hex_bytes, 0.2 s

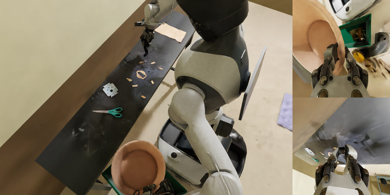R -10 923 894, -25 96 -11, 88 27 39, 16. L 26 989 7, 15 88 46, 49 34 -80, 15. Camera 996, 0 88 47, 100 0 0

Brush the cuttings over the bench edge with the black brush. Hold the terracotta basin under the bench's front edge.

80A80D7FA7F9807812FFF77587AA17782880943FFF
